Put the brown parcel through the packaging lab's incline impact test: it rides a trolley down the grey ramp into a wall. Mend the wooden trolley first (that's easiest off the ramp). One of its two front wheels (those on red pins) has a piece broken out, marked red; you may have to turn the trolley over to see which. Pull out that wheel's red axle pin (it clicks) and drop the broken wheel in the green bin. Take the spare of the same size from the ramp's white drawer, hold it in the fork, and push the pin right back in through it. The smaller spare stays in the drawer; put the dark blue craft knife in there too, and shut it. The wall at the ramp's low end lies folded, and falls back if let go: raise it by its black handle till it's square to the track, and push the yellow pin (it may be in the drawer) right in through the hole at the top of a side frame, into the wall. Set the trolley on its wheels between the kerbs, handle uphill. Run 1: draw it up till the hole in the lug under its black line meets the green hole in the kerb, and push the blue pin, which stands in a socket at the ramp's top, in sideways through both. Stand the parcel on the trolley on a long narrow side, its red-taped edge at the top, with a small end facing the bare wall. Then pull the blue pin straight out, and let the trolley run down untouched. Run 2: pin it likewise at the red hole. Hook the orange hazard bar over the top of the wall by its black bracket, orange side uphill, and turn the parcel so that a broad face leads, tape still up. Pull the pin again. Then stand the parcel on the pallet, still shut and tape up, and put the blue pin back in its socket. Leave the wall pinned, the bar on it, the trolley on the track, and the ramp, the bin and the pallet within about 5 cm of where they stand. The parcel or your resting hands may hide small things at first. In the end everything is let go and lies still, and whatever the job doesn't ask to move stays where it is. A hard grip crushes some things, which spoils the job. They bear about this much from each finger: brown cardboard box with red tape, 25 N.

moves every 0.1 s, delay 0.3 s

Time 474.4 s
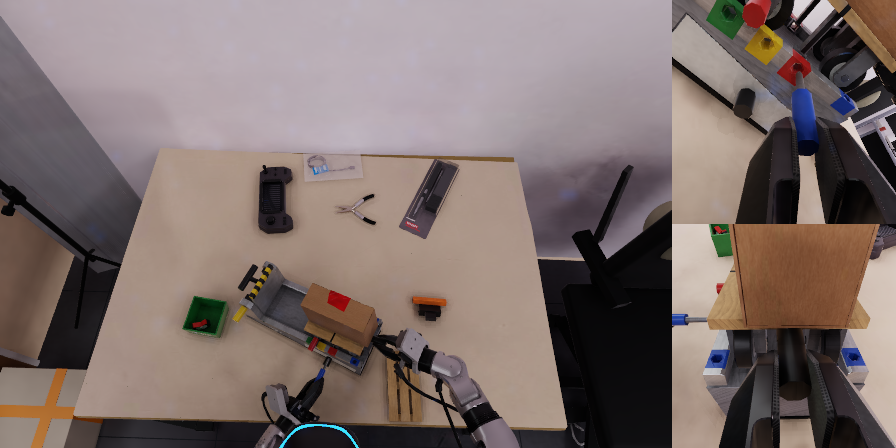C561 R524744308416534543546501589015e574714247 L493757291556515581560425473012e435745221

L503501504
L503502504
L503502505
L503502506
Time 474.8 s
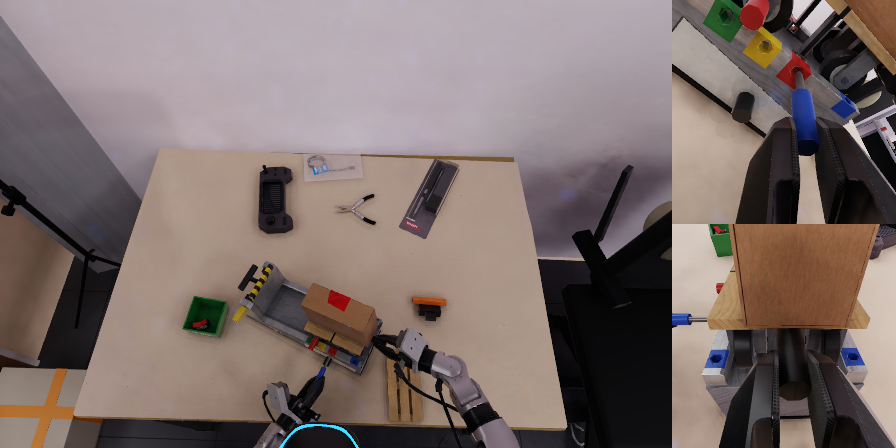C561 R524744308417534543546500589015e574714247 L494757292556515582560425472012e436745222

L503502506
L504501507
L504500508
L503500507
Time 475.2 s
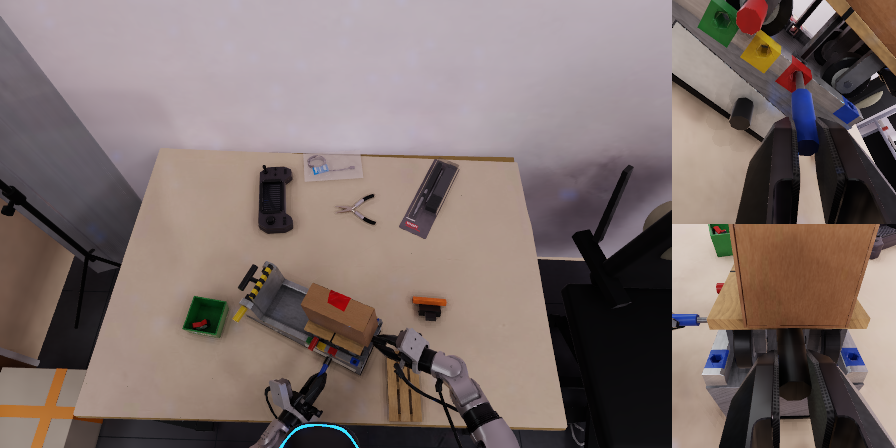C561 R524744308417534543546500589015e574714247 L495757294556515582561426472012e437746224

L503500506
L503500507
L502500507
L502500507
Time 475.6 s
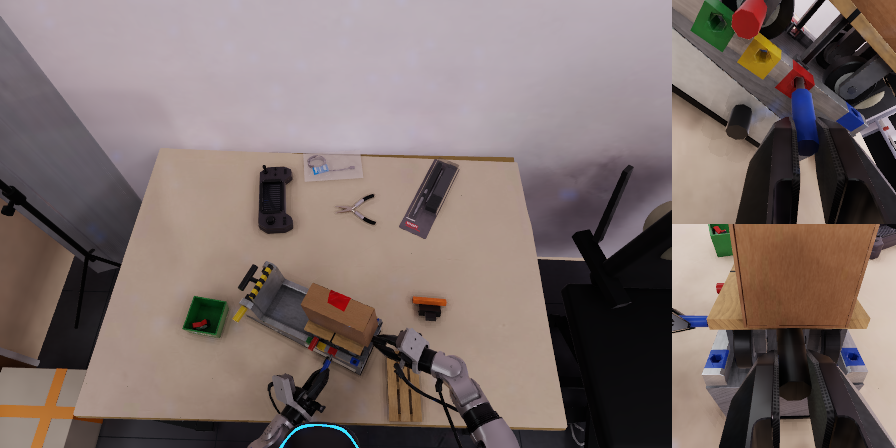C561 R524744308417534543546500589015e574714247 L496758296556515581561426472012e438748226

L503500508
L502500506
L501500503
hold
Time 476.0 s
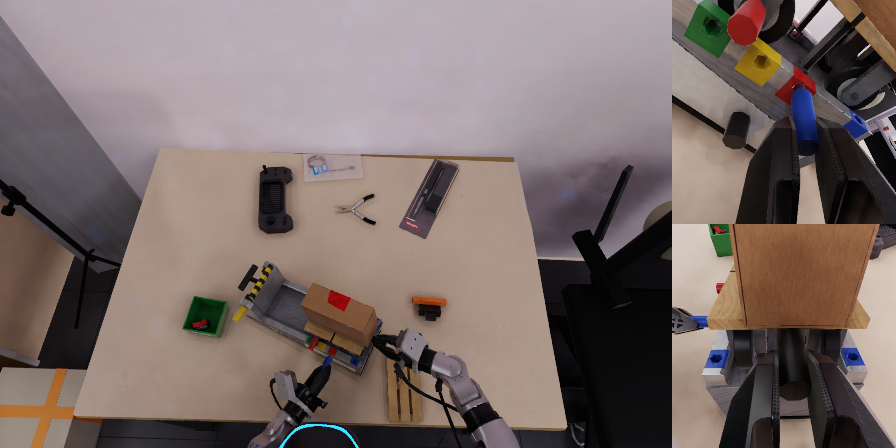C561 R524744308417534543546500589015e574714247 L497758298556515581561426472012e439748228

hold
hold
R500500500500500500516 L500499501500500500516
R500500500500500500516 L500500501500500500516
R501502499499500499510 L500499501500500500513
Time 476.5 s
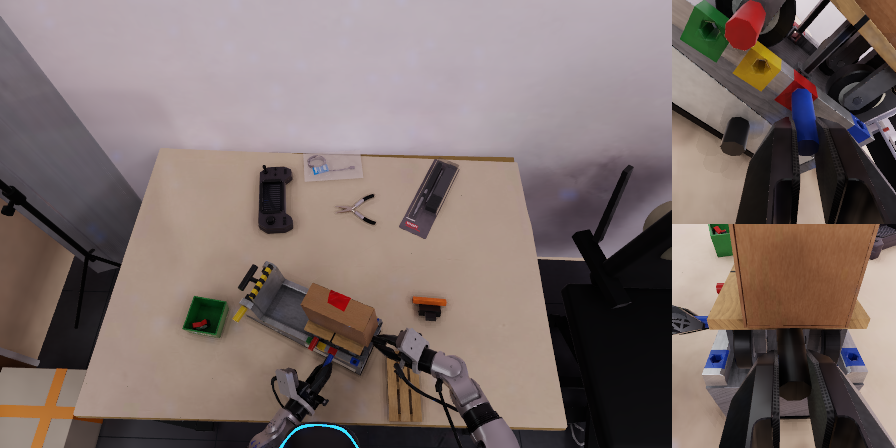C561 R524744308417534543546500589015e574714247 L498758299556515581561426472012e440749229

R501503499
R501503499
R500503499
hold
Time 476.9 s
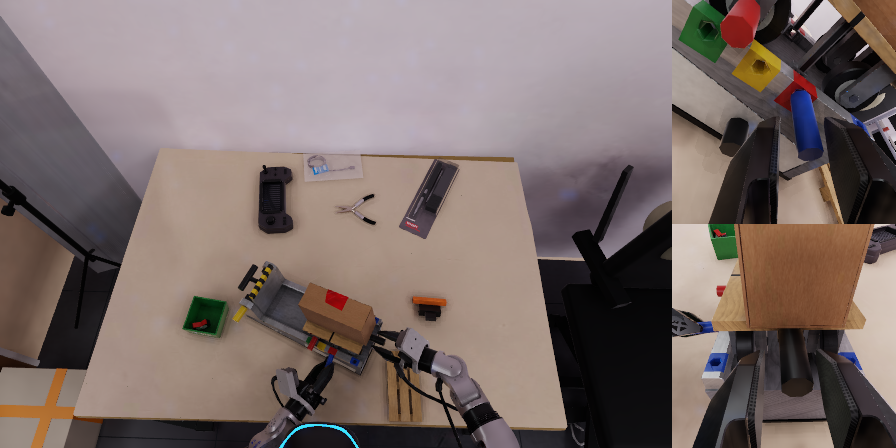C561 R524743308416534543546499589030e574714247 L498758299556515581561426472026e440749229

R513494495 L494498492
R525487491500502500500 L489497484
R523485493 L490496485
R517476501502505502512 L492494487
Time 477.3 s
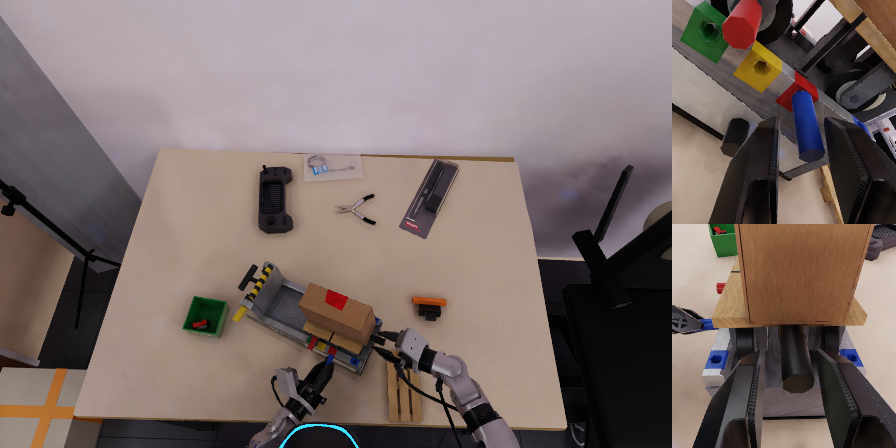C561 R525744308417535543546500589030e574713246 L498758299556516581561426473026e439749229

R516469507501507501512 L491494486
R520467509501509500507 L489495484
R520474511500513500500 L494495490
R522480513500517500500 L498496496
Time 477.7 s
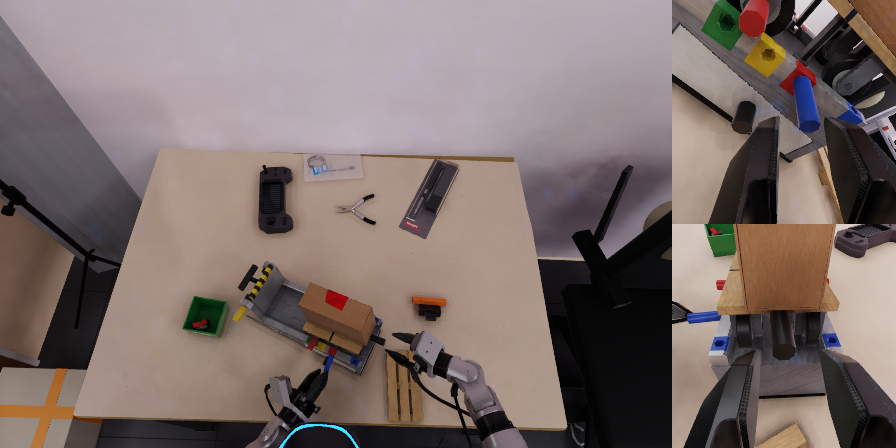C561 R532738306419535547550499587038e576707242 L494758294556517581561425474026e436746224

R523493514499521500500 L500498499
R522506514498523500500
R521513513499523500500
R522515513499524499500
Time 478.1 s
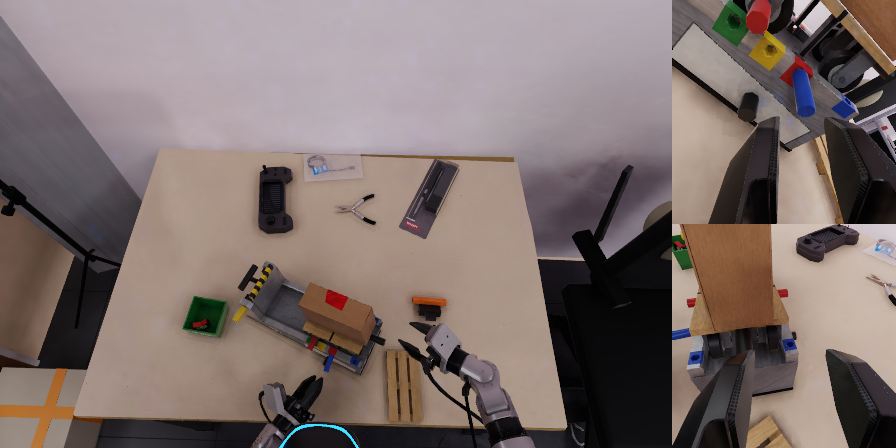C561 R540730309428536559563498577042e575699239 L492757291556516581560425473026e434744221

R522516513499523499500
R522518513498524499500
R522523511497523499500
R521529510495523500500
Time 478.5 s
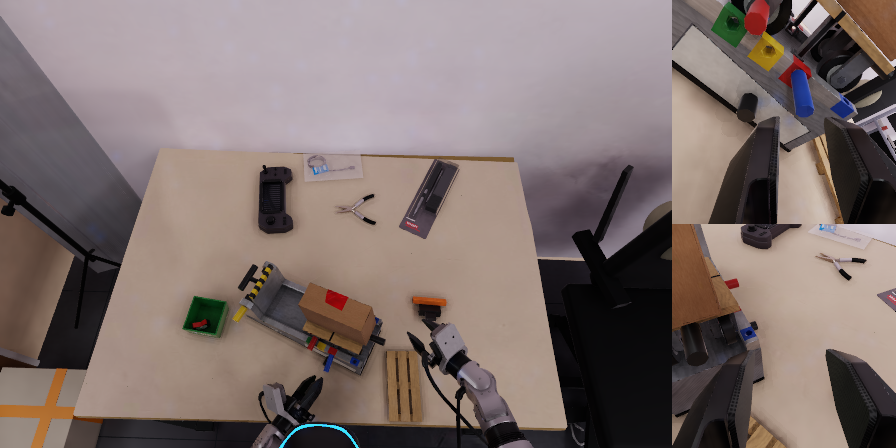C561 R546734313447538575581499558042e575698238 L492756291556516581561425473026e434744221

R520535509494523499500
R520539508493523499500
R518539507493521498500
R516536505493518498500
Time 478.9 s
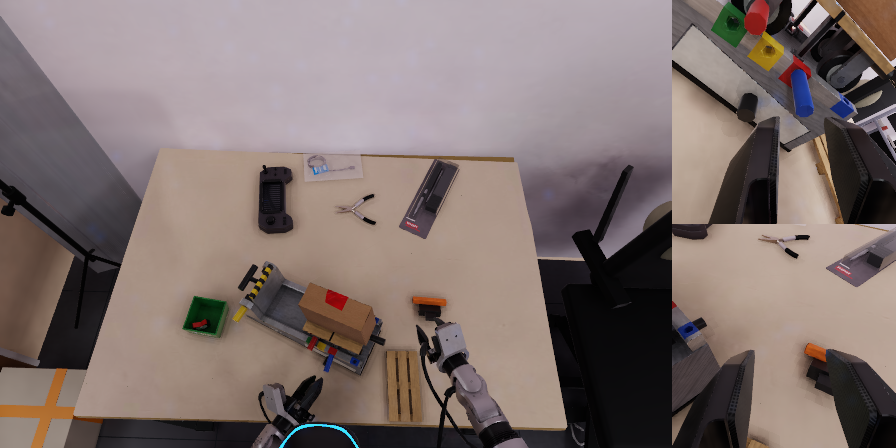C561 R553741317470541586594499533042e576701239 L492756291556515581561425473026e434744221

R516531504494515498500
R511519502496509498500
R509516502497507498500
R508514502498506498500e498515502
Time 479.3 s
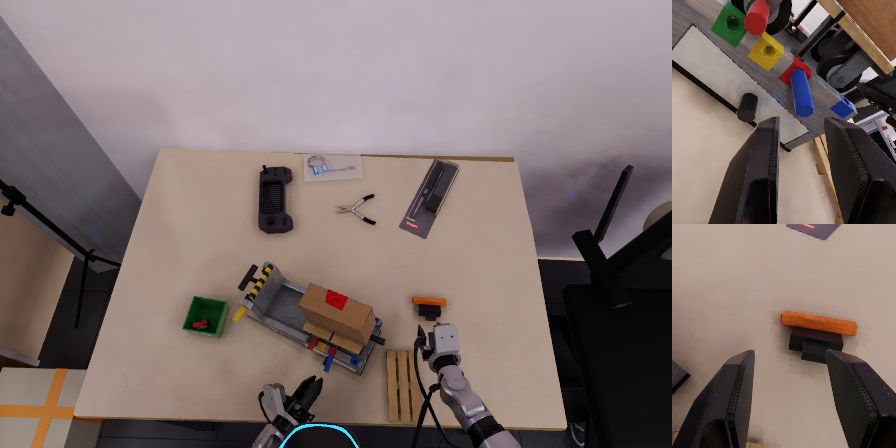C561 R556754319489548587599503511042e576710242 L492756291556515581561425473026e434744221

R507516503498506499500e497516502
R507511503499506498500
R507507503499505497500
R505507502499504498500
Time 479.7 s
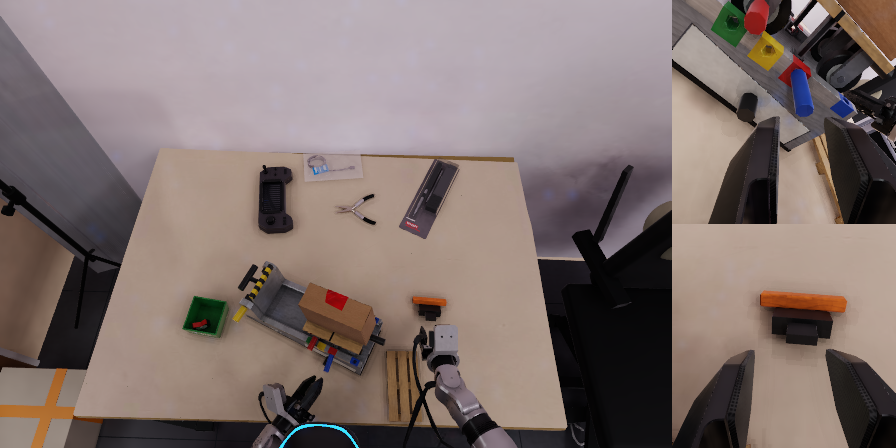C561 R559760319497552585600503501042e575715243 L492756291556516581561425473026e434744221

R505509502499503498500
R505510502499503498500
R504508502499503498500
R503504501
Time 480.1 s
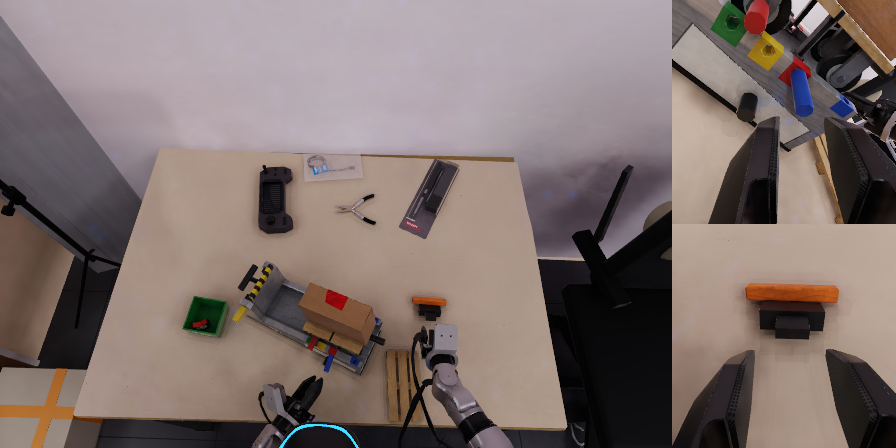C561 R560763320503554584600502495042e574718244 L492756291556516581561425473026e434744221

R502502500
hold
hold
R501508512 L493498499504499507508
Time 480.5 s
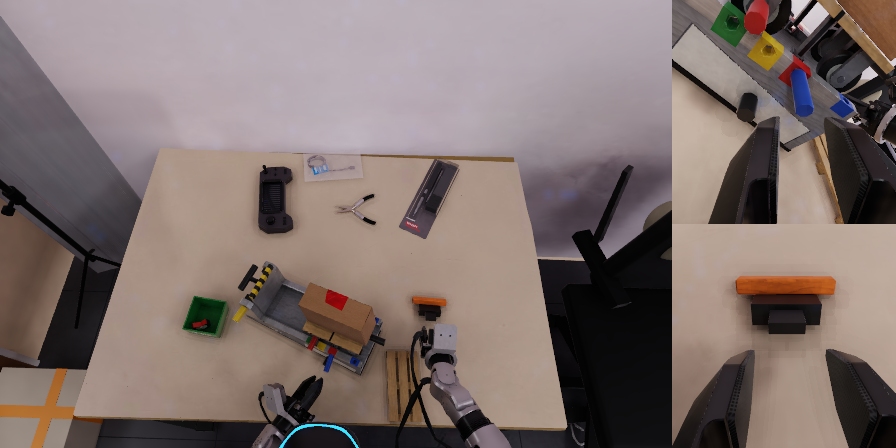C561 R561765320506555583600502492042e573720245 L492756291556516581561425473026e434743221

R501516524501501498500 L486497497508498514508
R503518525 L480495496510497519505
R507516518499501497500 L479494498512496520500
R507510511499501497500 L479493498512497520500
R503508508 L478493498512497521500
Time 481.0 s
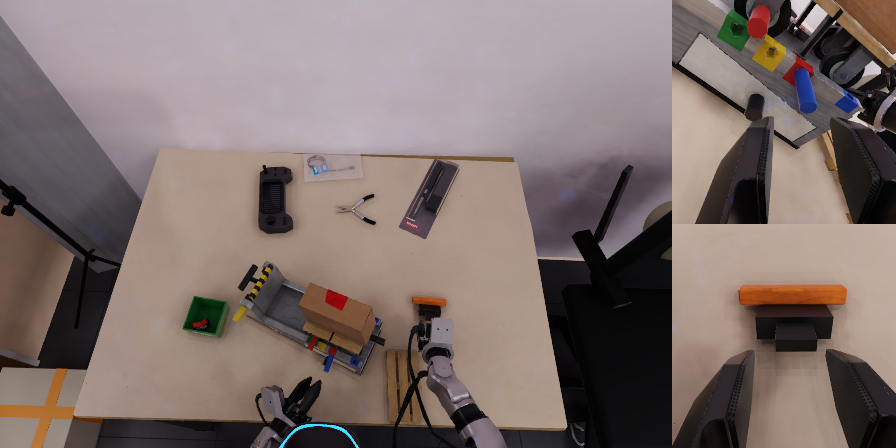C561 R560768325505554584600503492042e571723249 L489756290554517582567433470033e432742220

R502505504 L478493497512497521500
R501502502 L478493498513496521500
R500500501500499499460 L478493498513496521500
R499499501500499499460 L478493498512497521500
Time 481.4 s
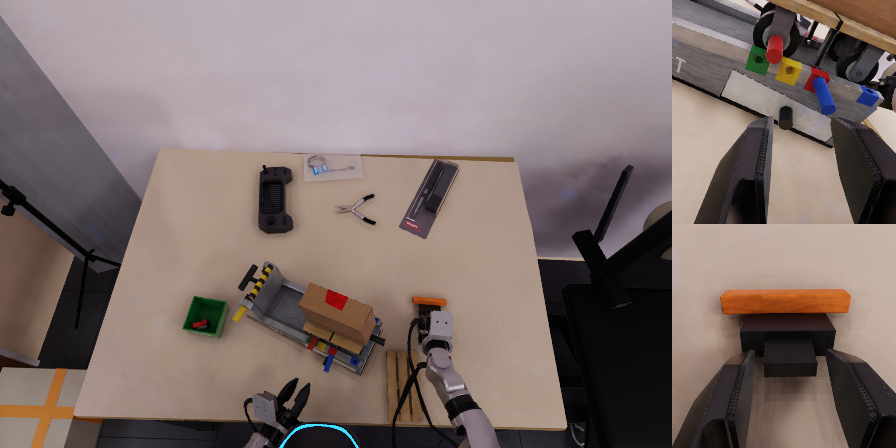C561 R562772329508555583599501490042e568726253 L482755289548517586582455464033e429737217

R499500501500499499473 L479493497512497521500
R499500501501499499476 L479492497512497521500
R500500501501499499476 L478492497513497521500
R499500501500500500476 L478493498513497521500
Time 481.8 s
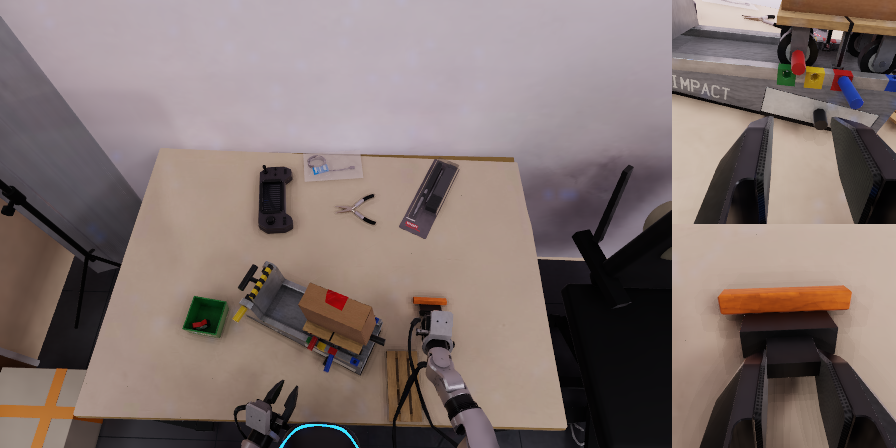C561 R562772329508555583599501490026e568726253 L475753287540516590591481463033e426732214

R499487501500500500490 L478494498513497521500
R499474501501500500490 L477495497512497522500
R494463502506497498490 L477495496511497522500
R489460505510495496490 L477494497512496522500
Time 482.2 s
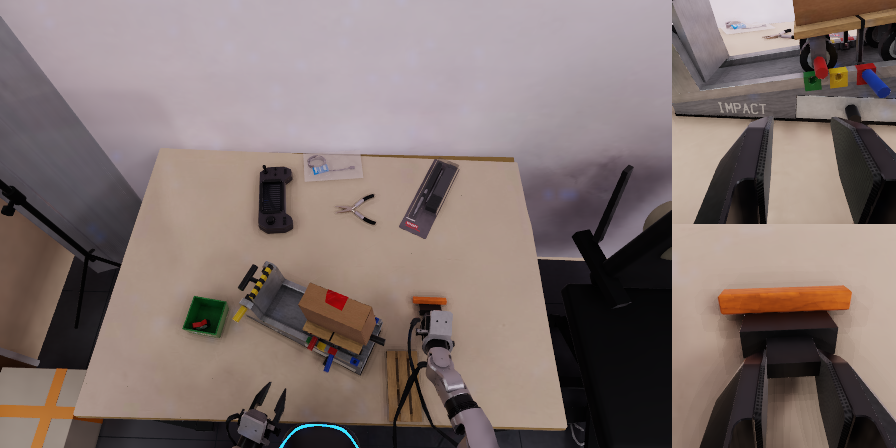C561 R562772330508555583600499491026e568726253 L468750286535511593593507464033e425727212

R484459507515492493490 L478494497512496522500
R484457509518491491490 L477495497512497522500
R483454510520490489490 L477495496511497522500
R484455509520491489490 L477495496512497522500
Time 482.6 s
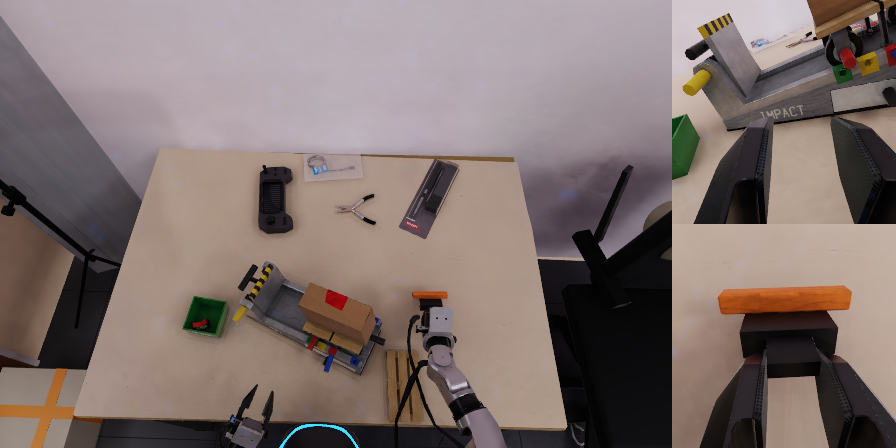C561 R560762331507550587600496495026e570722252 L461748284529506595589534470033e424723209

R483454509520490489490 L477495496512497522500
R484455509520490489490 L477495496512497522500
R483455508520490489490 L476495496511496521500
R483456508520490489490 L476495496511496521500
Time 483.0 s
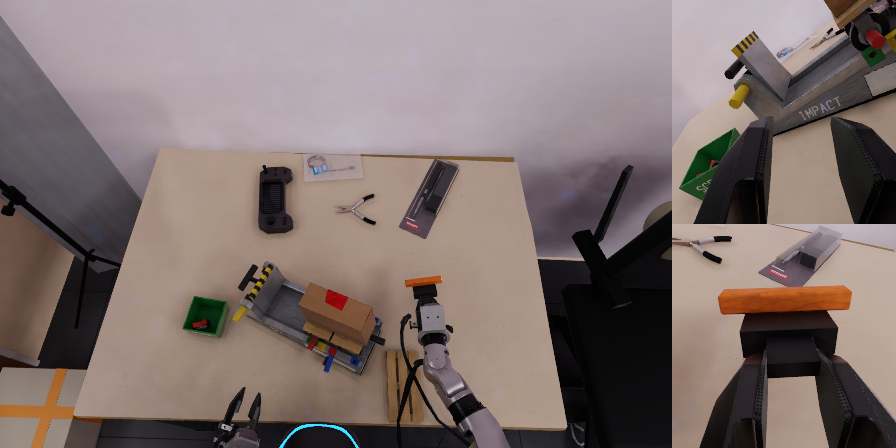C561 R555748334502530595599483504026e571720252 L454746283526499597579558480033e424720207

R483457506519491488490 L476495496511496522500
R484458506519491487490e498501504 L476496495511496522500
R484461504518492487490e497501504 L482497497507497515500
R485460504518492487490 L488499499503498508500
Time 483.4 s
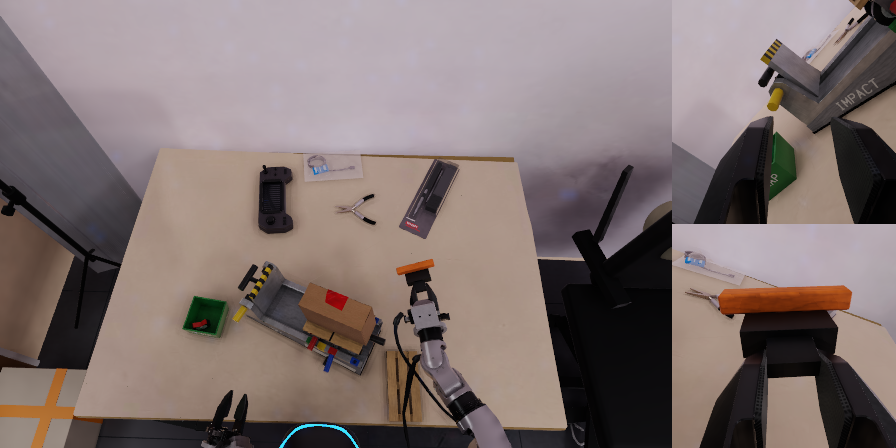C561 R550734338492509599594469510026e571718253 L448744281524491597564577491033e425718206

R485463502516492486490 L493500500501498503500
R484464501516492485490 L494500500
R484468500515493484490 L494500500
R485471499514494484490 L494501500
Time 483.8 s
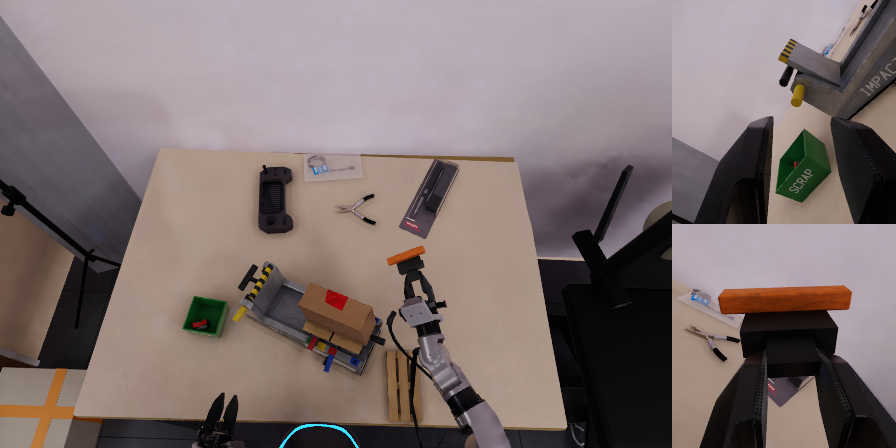C561 R544722340482492598587452512026e570718255 L444743280524487596552585499033e425718205

R491480498509496489490 L495501500
R492484498508496489490 L497501500
R492484498507497489490 L498500500
R491482497508497489490
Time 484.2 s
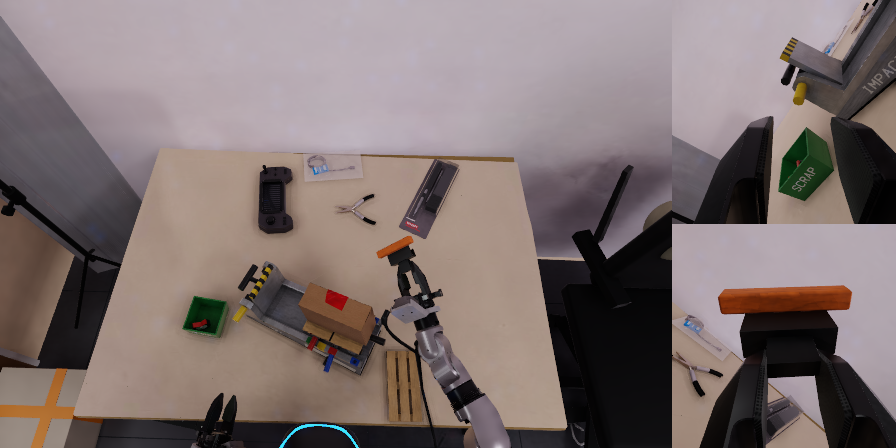C561 R539712341471482594575435511026e569716257 L443743280523487596551586500033e425718205

R495487498505498493490
R495490498504498494490
R495490498504498494490
R496490497505499493490
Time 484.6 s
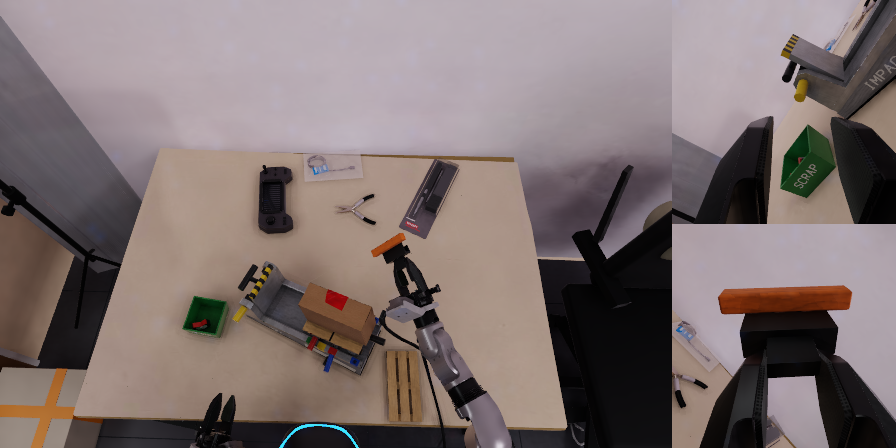C561 R536707341465479591566425508026e569714257 L443743280523487597550586500033e425718205

R496490497505499493490
R495490497505499494490
R495489497504498494490
R497492498503499496490
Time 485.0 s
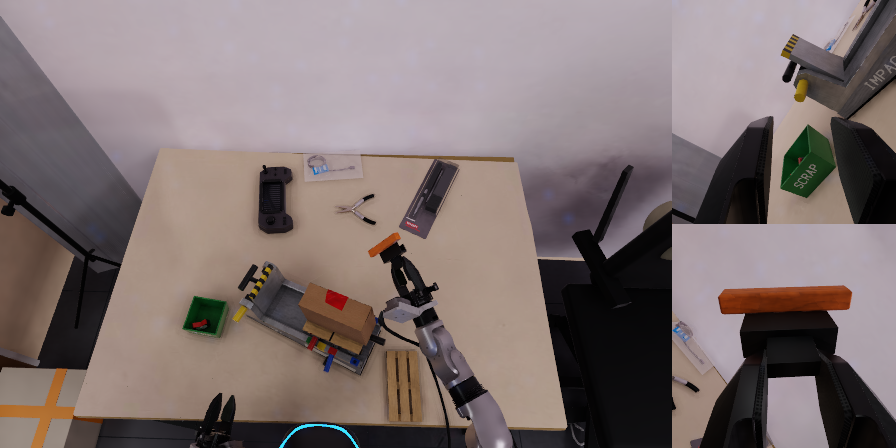C561 R534705341461479590560420507026e569712258 L443743280523487597550586500033e425718205

R499494499
R500496500
R500496500
R500496500
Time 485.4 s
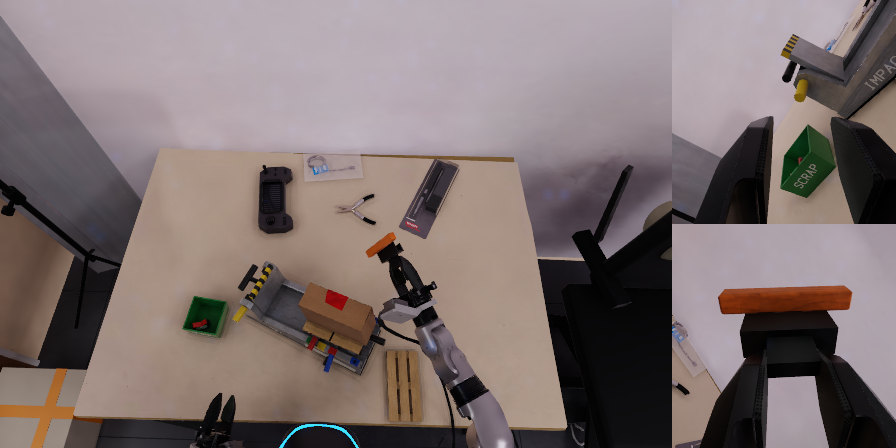C561 R533703340458479588554416505026e569711258 L443743280523487597550586500033e425718205

R500496500
R500496500
R500497500
R500497500
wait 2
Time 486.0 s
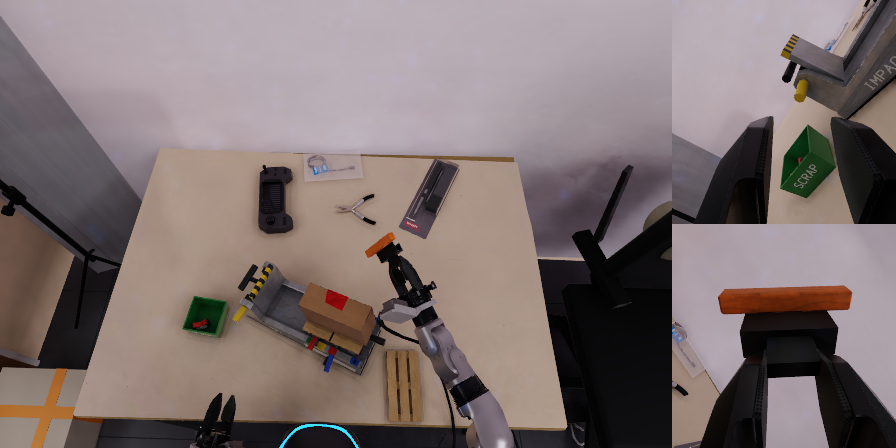C561 R533702340458478588554416505026e569711258 L443743280523487597550586500033e425718205

hold
hold
R495494497503499493490
R489487495507497486490
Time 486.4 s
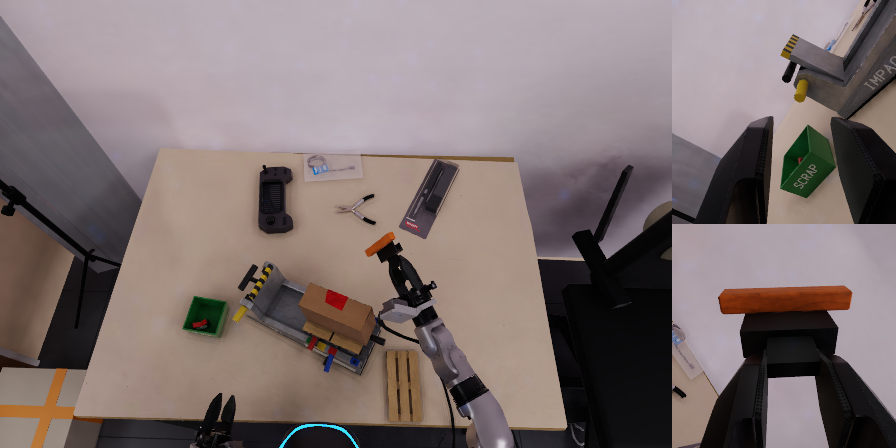C561 R533702340458478588554416504026e569711258 L443743280523487597550586500033e425718205

R485484493509496480490
R483486493509496479490
R483488493509497479490
R481490492510496479490
R480492491509495478490
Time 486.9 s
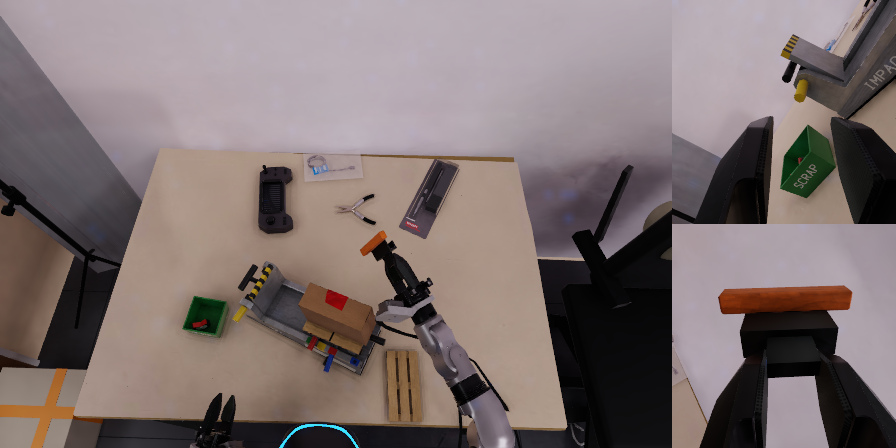C561 R529696339451477584541409499026e569708259 L443743280523487597550586500033e425718205

R479494491509495478490
R477497492509495479490
R475499492509494480490
R471502491509493480490
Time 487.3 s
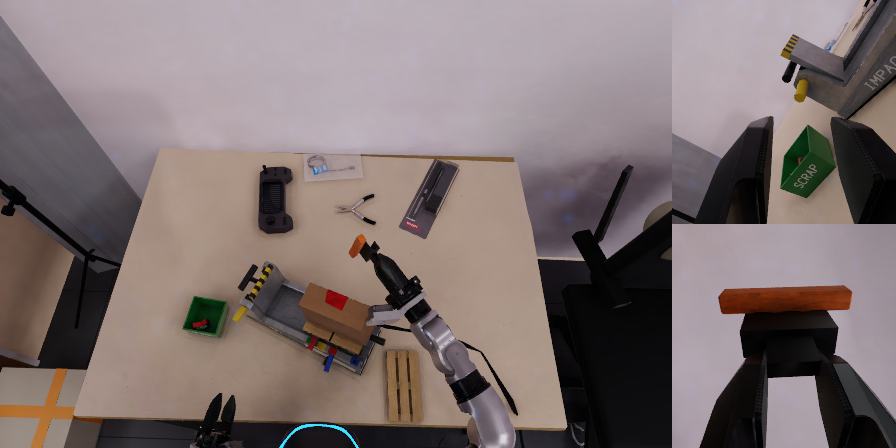C561 R521690336441481578518402490026e568705260 L443743280523487597550586500033e425718205

R471504491508493480490
R470507492508493480490
R468508491508492480490
R467508490509492480490
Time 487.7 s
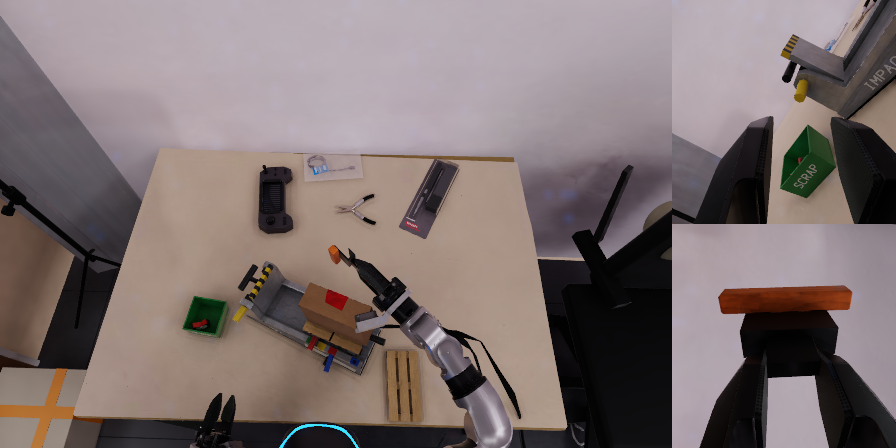C561 R511687332429488570496402479026e566702263 L443743280523487597550586500033e425718205

R467508489509493480490
R467507488510494481490
R467506486510494481490
R467505483512495482490
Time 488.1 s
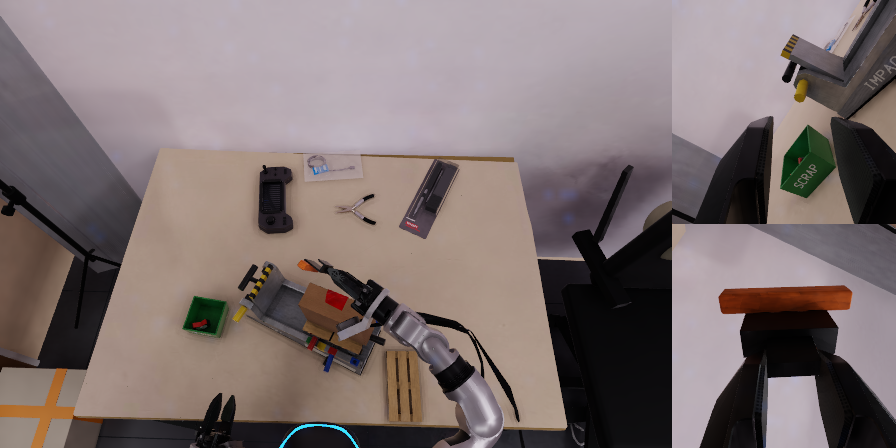C561 R498687328420498560477409467026e562699266 L443743280523487597550586500033e425718205

R467504481513495483490e485495510
R468502480514496484490e485496509
R469496479516497485490
R481495486512499491490
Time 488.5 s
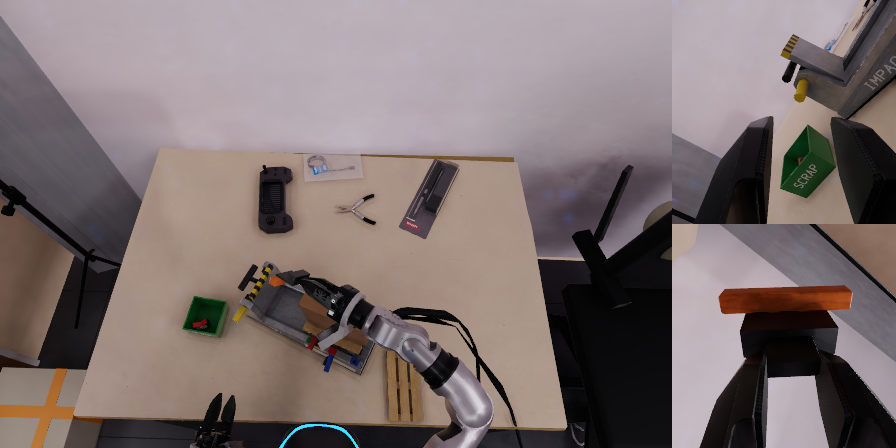C561 R486687323416509554461421453026e557696270 L443743280523487597550586500033e425718205

R481496486512499492490
R478496484513500491490
R481497486511499492490
R481501485511499491490
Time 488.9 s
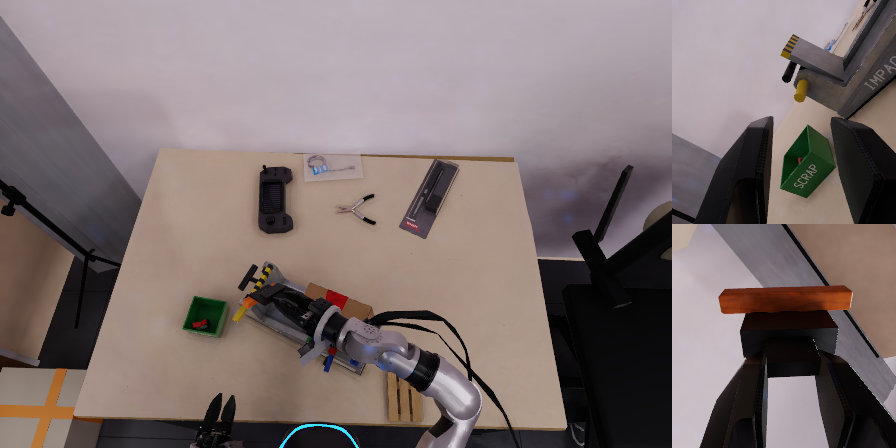C561 R475686315415514551453437439026e552693273 L443743280523487597550586500033e425718205

R479503485513499490490
R474510481514496487490
R477519485513495486490
R483531491510494485490
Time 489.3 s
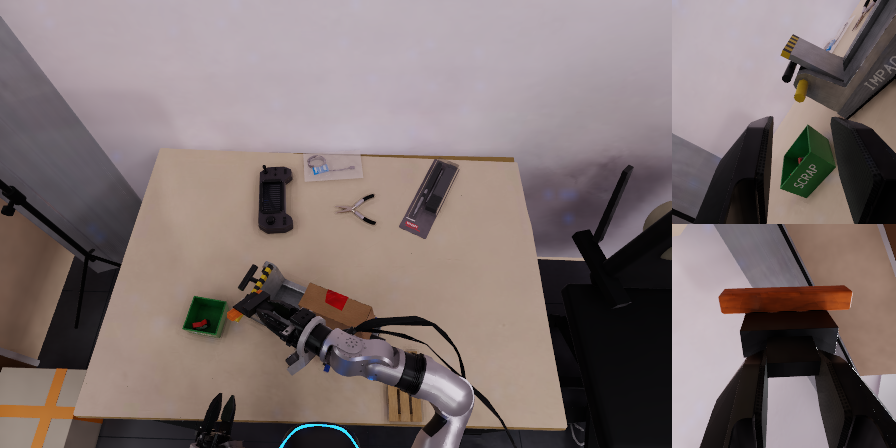C561 R467684309415517550449452429026e548690274 L443743280523487597550586500033e425718205

R486538493509492484490
R491531497506494488490
R493533499504494489490
R495536502503494489490
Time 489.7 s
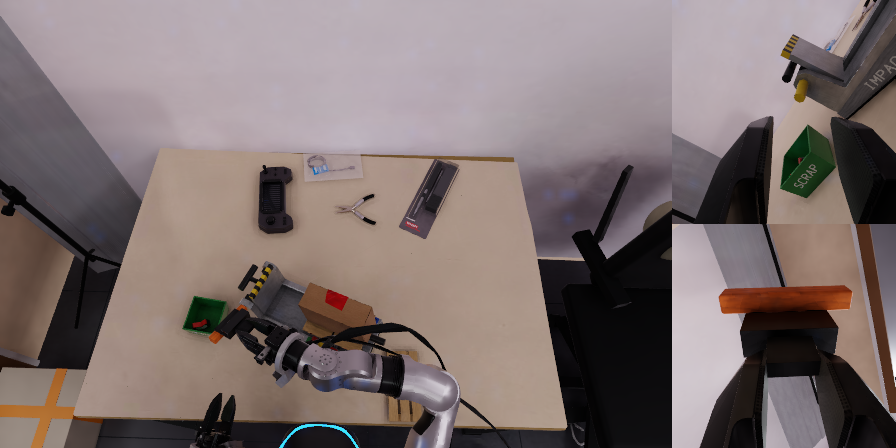C561 R459690302414524545449471419026e542688275 L443743280523487597550586500033e425718205

R495541501503493488490
R495543501503493488490
R495543499504493489490
R495543499505493489490
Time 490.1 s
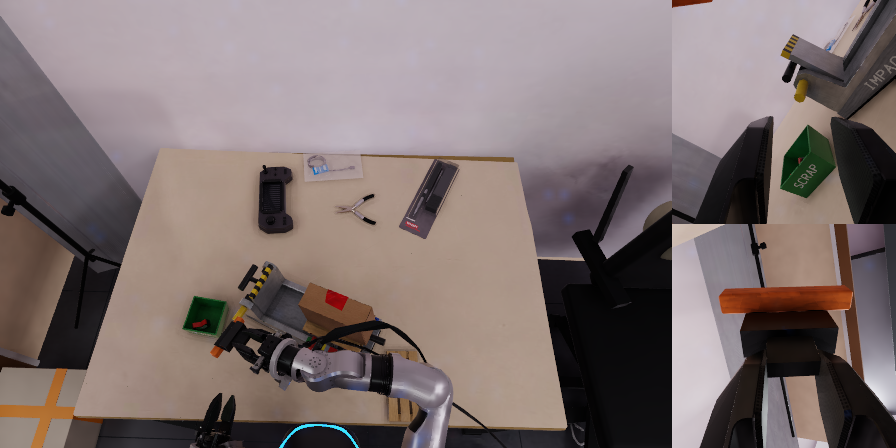C561 R455702299414534537455481413026e539689277 L443743280523487597550586500033e425718205

R495543497507494490490
R494543494508494491490
R494540493508494493490
R496528495506495496490
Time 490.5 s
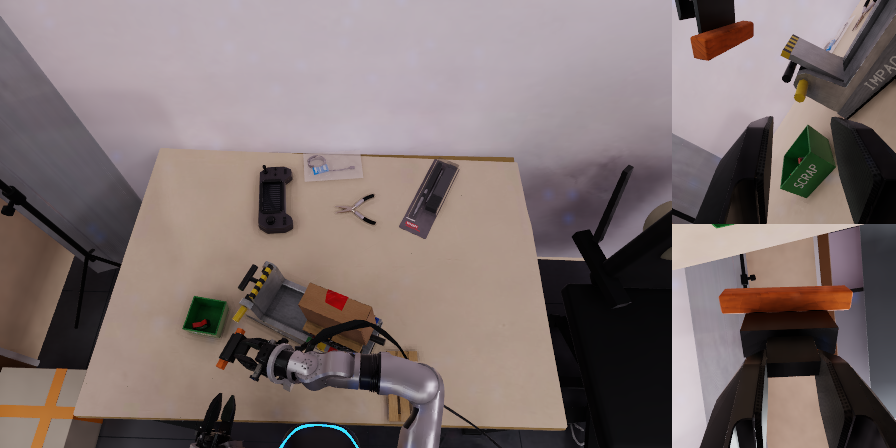C561 R452716297415544530462491408026e536693278 L443743280523487597550586500033e425718205

R497523496506496497490
R497521496505496497490
R496521495505496497490
R497518496504497498490e495513502
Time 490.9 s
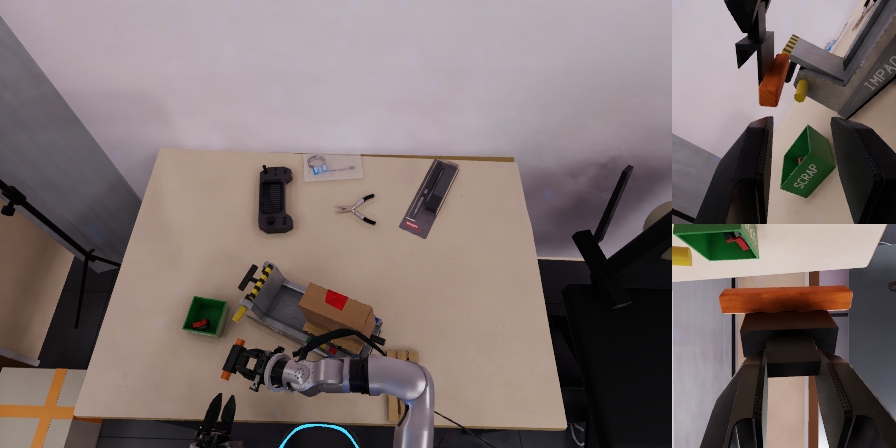C561 R450728295417549527469501405026e532697280 L443743280523487597550586500033e425718205

R498514498504498498490e497512501
R498511499503499499490
R498508500503499499490
R498509500502499499490
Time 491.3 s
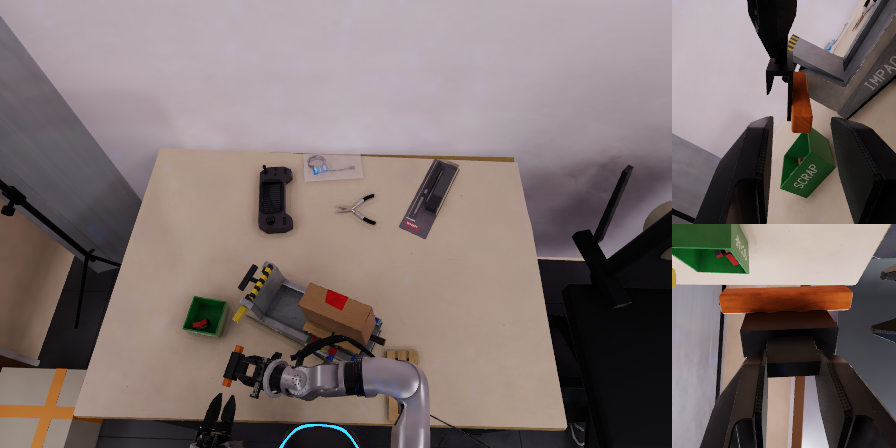C561 R449734292417551525474506404026e531700280 L443743280523487597550586500033e425718205

R499510499502499499490
R499511498502499499490
R499507499
R499504500
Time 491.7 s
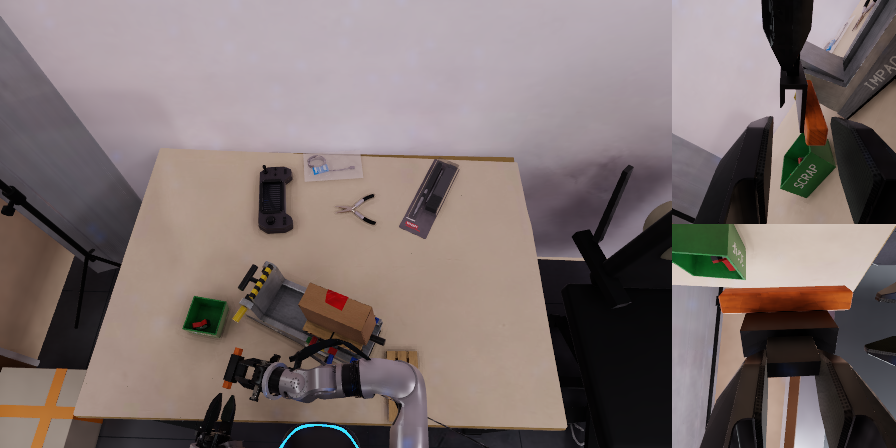C561 R448737291418551525476509403026e530703280 L443743280523487597550586500033e425718205

R500502501
R500502501
R500502501
R500502501
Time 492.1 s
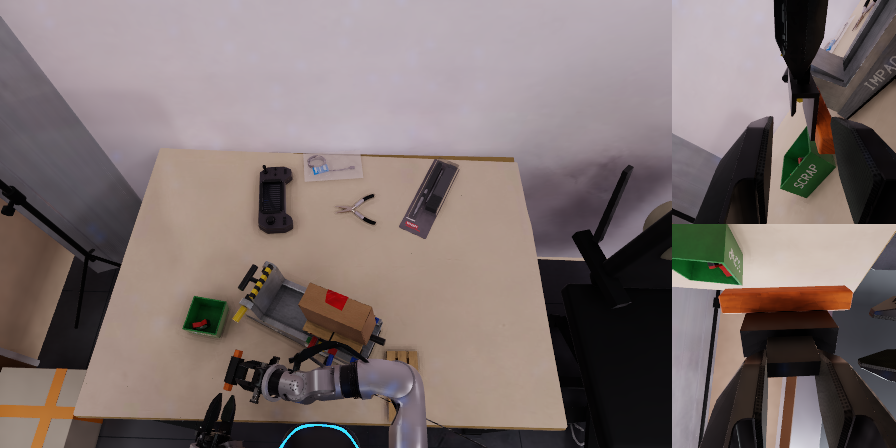C561 R448739290418552525477510403026e529703280 L443743280523487597550586500033e425718205

hold
hold
hold
hold
hold
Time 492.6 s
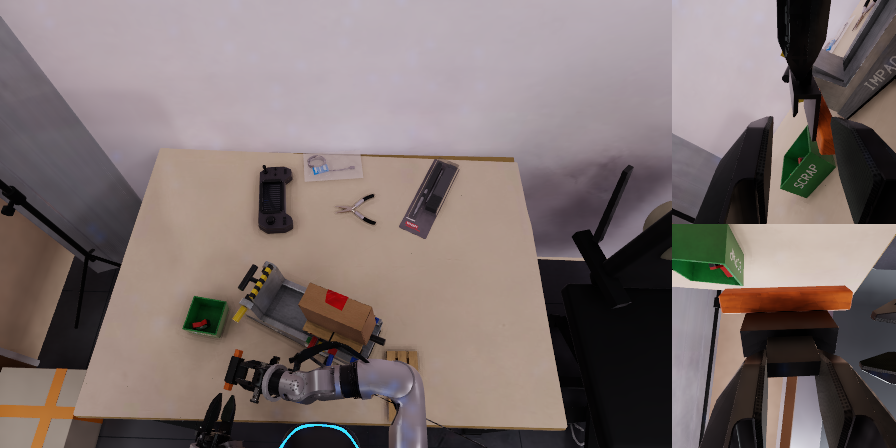C561 R448739291418551525477511403026e529704280 L443743280523487597550586500033e425718205

L503501510501500499500
L505501517503500499500
L505503520503499498500
L502505513
L501504511
L501502510
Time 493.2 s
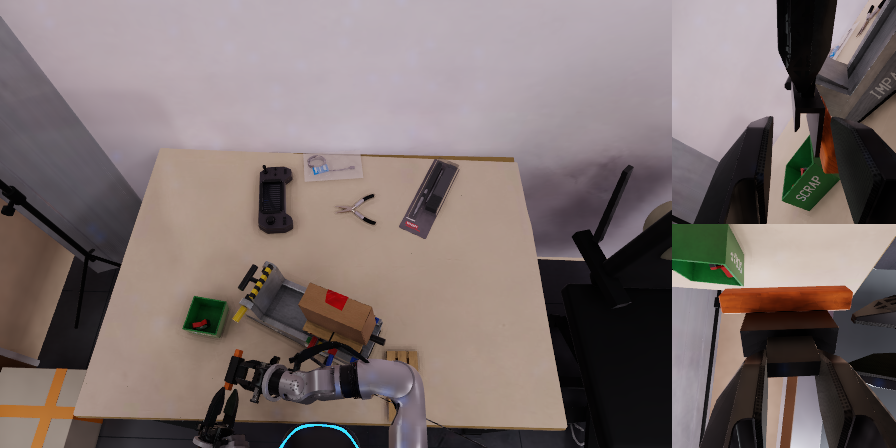C561 R448739291418551525477511403026e529704280 L444743284524483596551586503033e425721207

L502500510
L502499509
L502498508
L502498509
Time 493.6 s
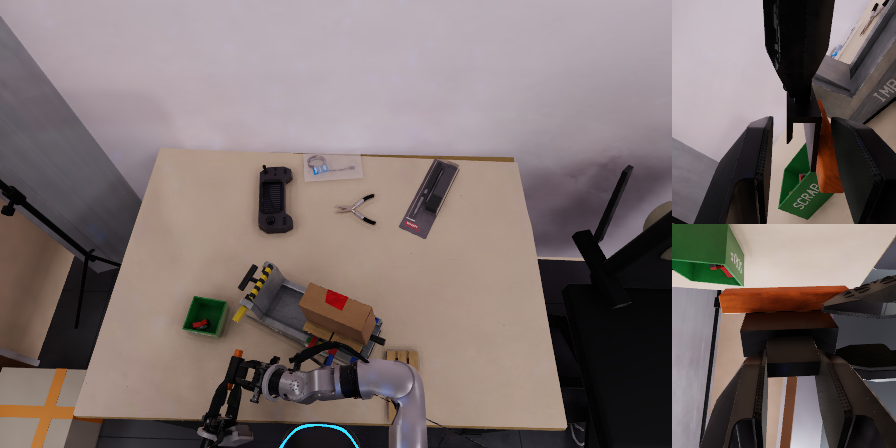C561 R448739291418551525477511403026e529704280 L445744288523483596551586503033e425724209

L502498509
L502498507
L501499504
L501499502
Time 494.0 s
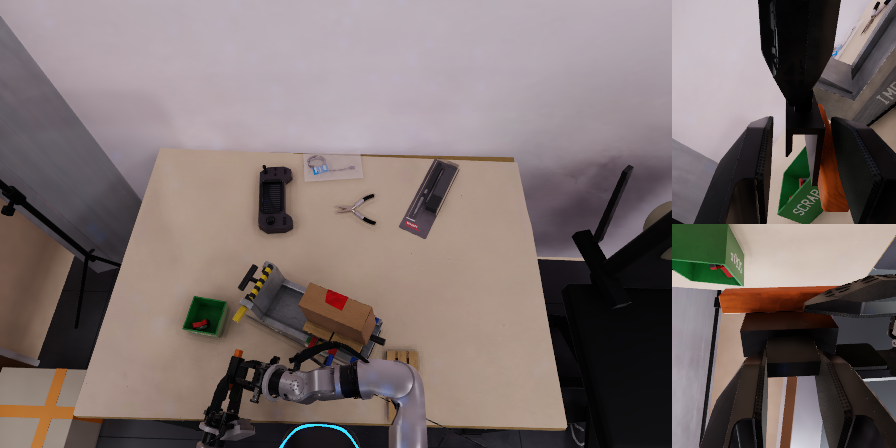C561 R448739291418551525477511403026e529704280 L446743291522483596551586503033e424725210

L501499502500500499467
L501499502500500499467
L501498502500500499480
L501499501500500499483
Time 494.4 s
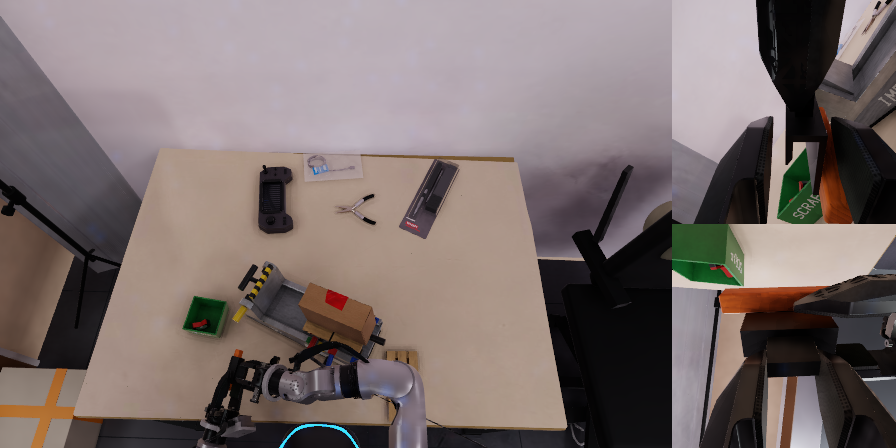C561 R448739291418551525477511403026e529704280 L446743292522483596551586503027e424726211

L501499501500501500483
L501499500500501500483
hold
hold
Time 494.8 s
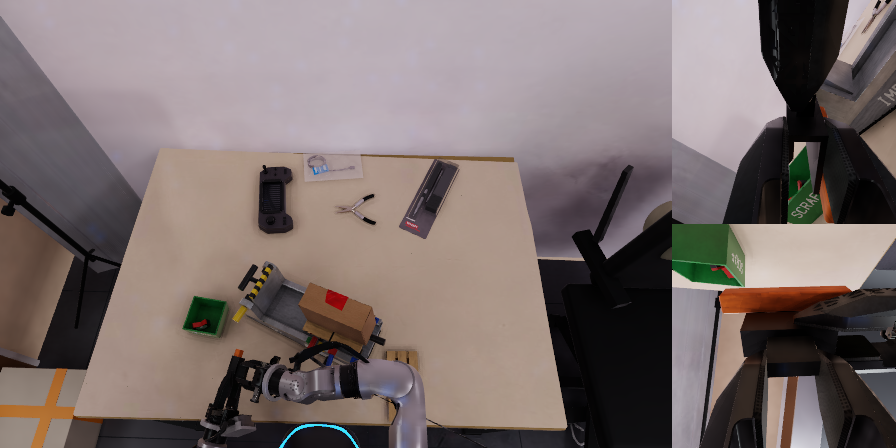C561 R448739291418551525477511403026e529704280 L446743292522484596552585503018e424726211

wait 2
R500499500500500500517
R500500500500500500517
R500500500500500500515
hold
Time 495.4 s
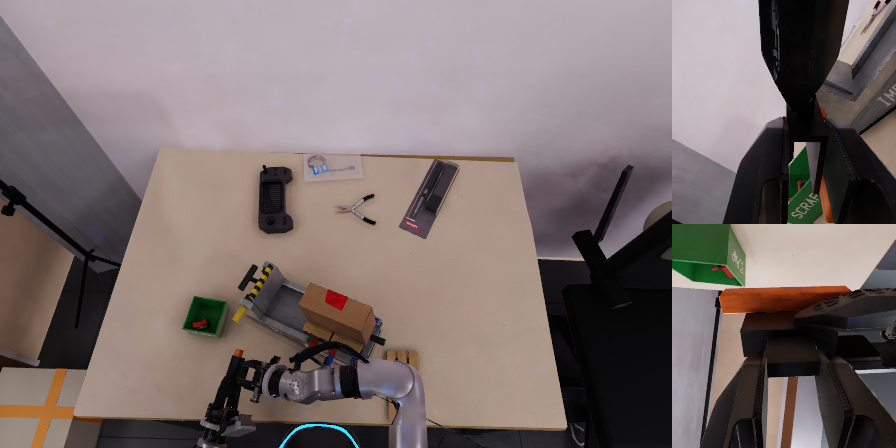C561 R448739291418551526477511403026e529704280 L446743292522484596552585502018e424726211

hold
hold
hold
R507496498 L484502499500493499490
